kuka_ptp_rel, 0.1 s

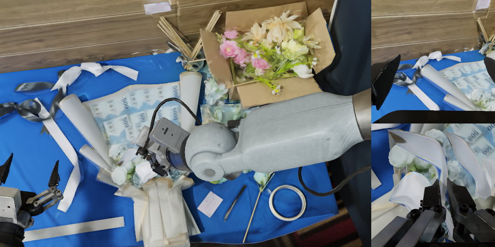R joints 52 70 -93 112 127 -24 28, 425 100 153, 29 40 -87, 81 -59 0, 9. L joints 102 -55 -71 -134 -48 27 17, 422 323 278, 92 -28 -26, -29 -96 0, 92. Camera 125 65 1182, 33 -6 -94, -17 -99 0

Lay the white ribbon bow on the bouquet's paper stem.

R: PTP_REL {A1 -0.12, A2 0.19, A3 0.12, A4 2.43, A5 0.90, A6 1.57, A7 2.19}
R: GRIP(0.0)
